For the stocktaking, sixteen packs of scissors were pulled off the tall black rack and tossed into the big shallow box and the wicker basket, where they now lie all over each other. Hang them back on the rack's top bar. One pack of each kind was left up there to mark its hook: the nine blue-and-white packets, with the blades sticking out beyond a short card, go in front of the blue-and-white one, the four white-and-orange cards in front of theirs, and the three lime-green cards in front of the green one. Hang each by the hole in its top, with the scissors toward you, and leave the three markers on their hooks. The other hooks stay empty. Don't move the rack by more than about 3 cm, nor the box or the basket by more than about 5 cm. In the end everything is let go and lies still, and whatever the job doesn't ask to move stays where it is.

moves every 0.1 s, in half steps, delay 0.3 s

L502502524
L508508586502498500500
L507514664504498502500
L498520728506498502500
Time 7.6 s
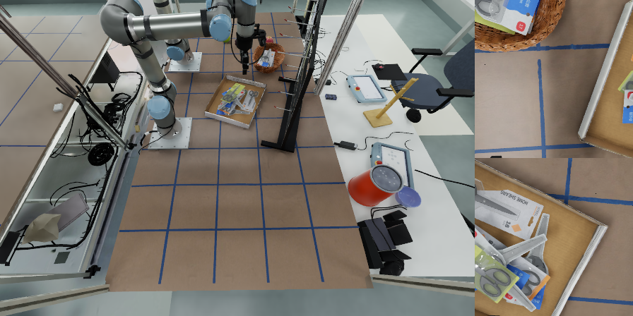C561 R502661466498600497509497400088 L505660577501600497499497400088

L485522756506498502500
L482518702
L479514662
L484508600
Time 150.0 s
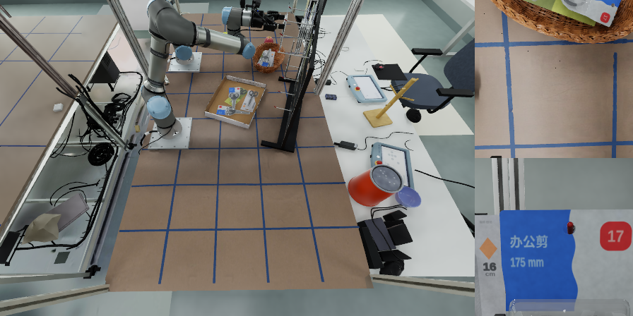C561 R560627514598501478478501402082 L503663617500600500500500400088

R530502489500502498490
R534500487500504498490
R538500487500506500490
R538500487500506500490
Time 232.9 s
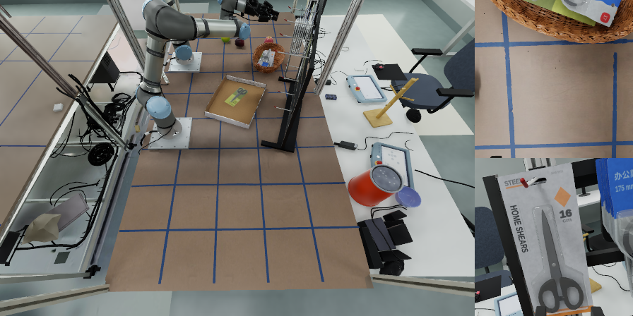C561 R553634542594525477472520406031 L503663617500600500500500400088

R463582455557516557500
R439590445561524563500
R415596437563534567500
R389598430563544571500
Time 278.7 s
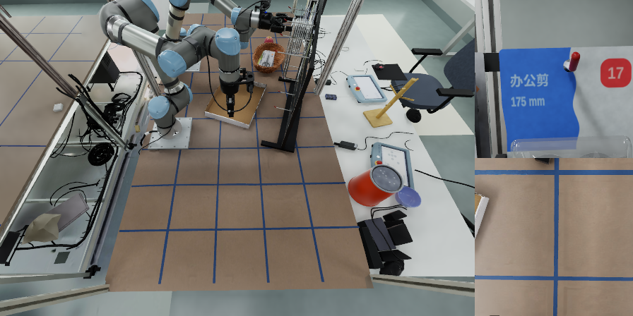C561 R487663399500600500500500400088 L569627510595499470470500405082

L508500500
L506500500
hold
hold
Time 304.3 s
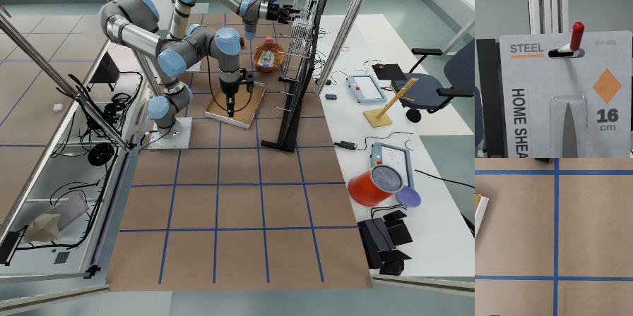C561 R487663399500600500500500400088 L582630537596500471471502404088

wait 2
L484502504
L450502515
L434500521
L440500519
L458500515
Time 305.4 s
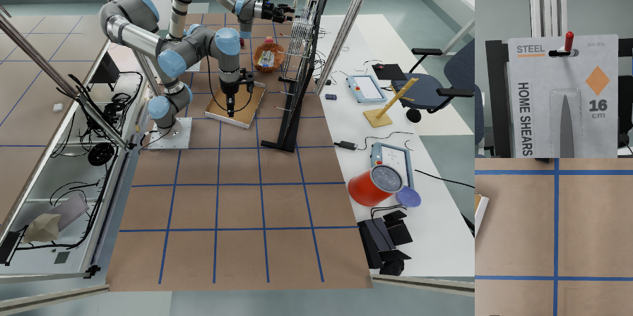C561 R487663399500600500500500400088 L574630540596501471471502404088

hold
hold
hold
L502502504
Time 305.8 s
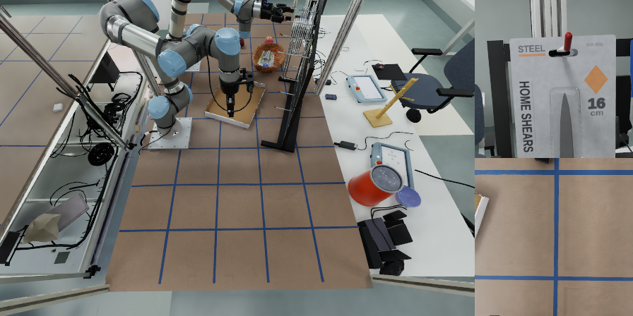C561 R487663399500600500500500400088 L573629540596500471471502404088

L506506512504498504500
L510514526512496508500
L517524542520494516500
L519532562530492521500
L521544580538490527500
L518554598547490533500
L512564614553492539500
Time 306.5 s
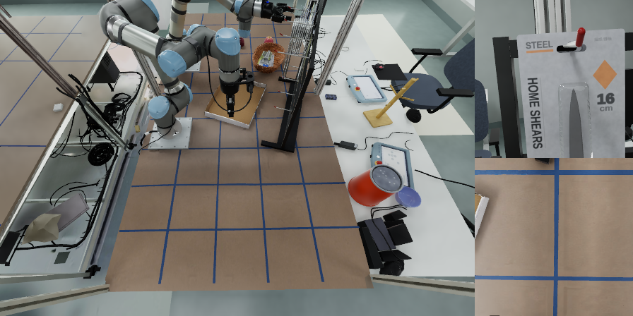C561 R487663399500600500500500400088 L574631543596505473472506404088

L502572628559494545500
L488580638561498551500
L471586647563502555500
L451592651563506559500
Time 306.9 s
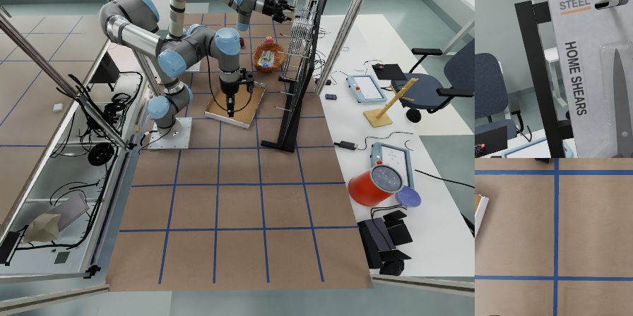C561 R487663399500600500500500400088 L577638555595524479474521406088

L431596653563510563500
L411596654559514565500
L393596648555518567500
L376592640549522567500
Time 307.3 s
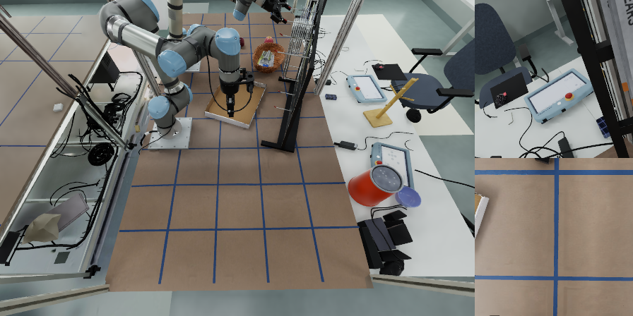C561 R487663399500600500500500400088 L573648573586549488467539414088

L362586630543526567500
L354580619537528565500
L348572605531528563500
L350564591525528560500
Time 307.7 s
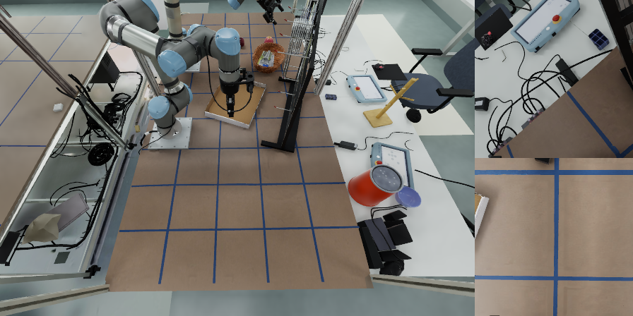C561 R487663399500600500500500400088 L560659591569572496449545427088

L353554577519528556500
L365544562515526548500
L381536548511522542500
L401528536507518534500
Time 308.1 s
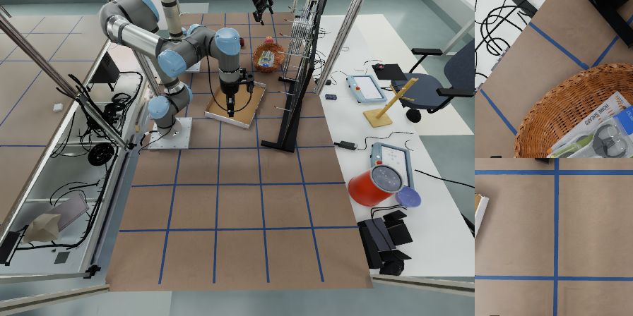C561 R487663399500600500500500400088 L543668603548588500430538440088

L426520525504514524500
L452512515502508516500
L472508508502506508500
L486504504
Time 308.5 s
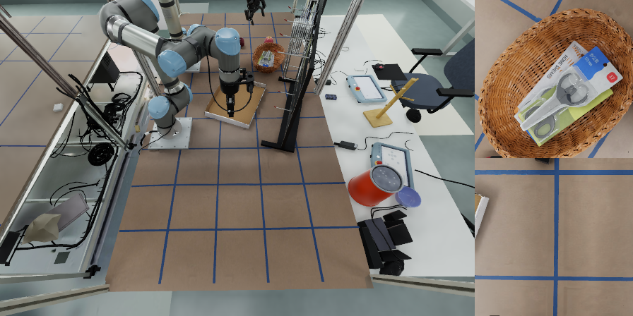C561 R487663399500600500500500400088 L529672609533594500419528448088

L492502502
L496502502
hold
hold
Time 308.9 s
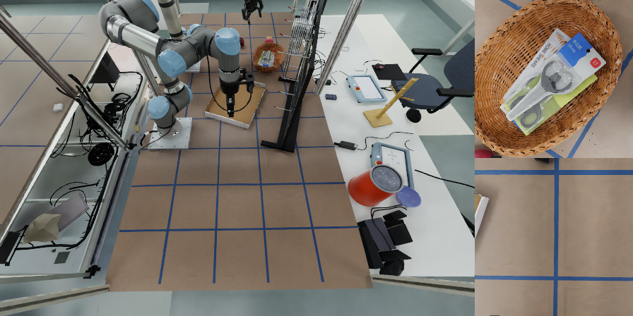C561 R487663399500600500500500400088 L526672610530595500417526450088

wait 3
L506508500500502502500
L522534500504512506500
L546572497510528512500
L572616495516546518500
L592662488522564524500
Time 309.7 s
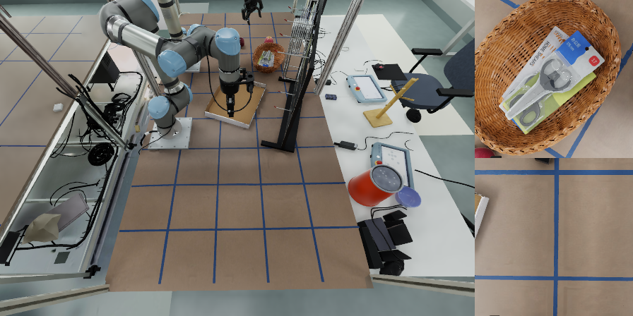C561 R487663399500600500500500400088 L525673610529596500417525451088

L602706480526578528500
L604740474529588532500
L578694477520570526500
L570706473520572528500
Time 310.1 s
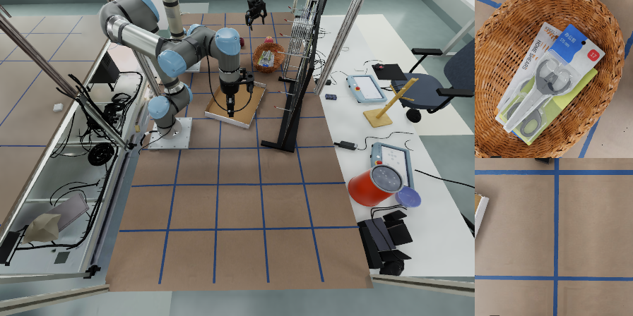C561 R487663399500600500500500400088 L534688610521598502407521470088

L557710469518572528500
L549716465518574528500
L539704467516568526500
L528664472512554522500
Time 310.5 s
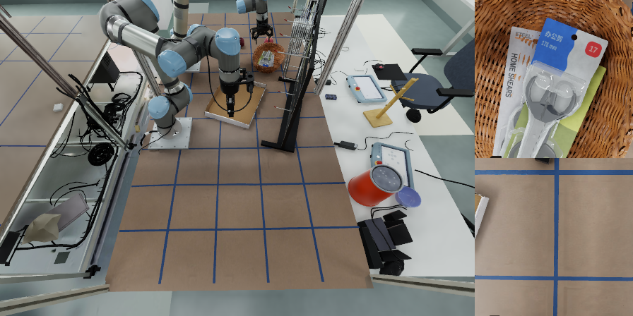C561 R487663399500600500500500400088 L543714607511599506401511503088

L518610480508536514500
L510566486504522508500
L506534492502512504500
L504516494
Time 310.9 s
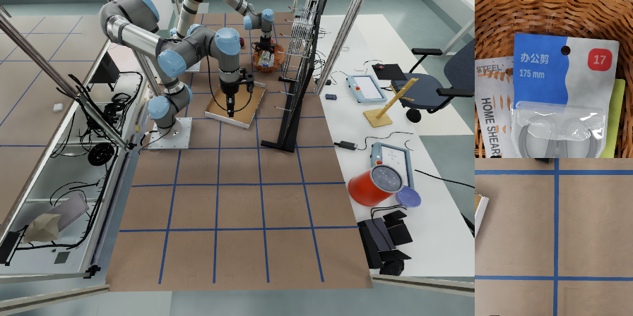C561 R487663399500600500500500400088 L548737604503599511404499529088

L504508496
L504504496
L504502498
L502500498
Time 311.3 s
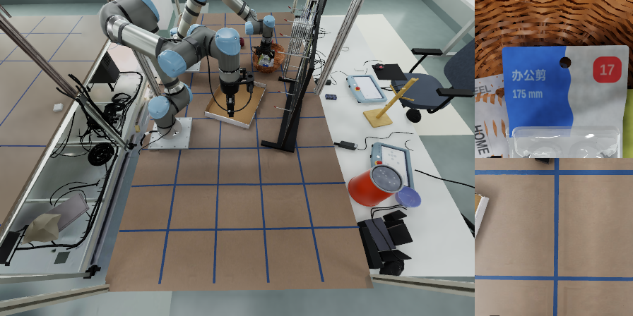C561 R487663399500600500500500400088 L548741603501599512406497534088

hold
hold
hold
L500502500498498502500
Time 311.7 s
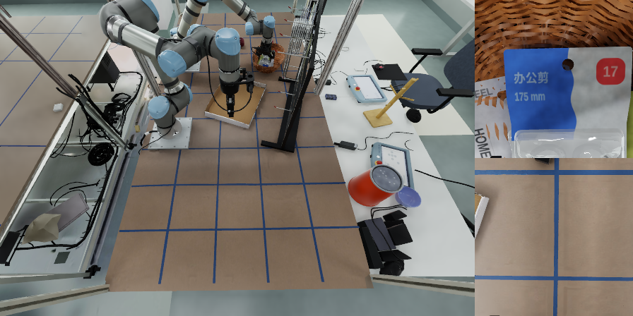C561 R487663399500600500500500400088 L548741603501599512406497534088

L500504500496498504500
L500508500494498506500
L498510502494500508500
L498512504494500508500
L498510504494500506500
L498510502496500504500
L500508502
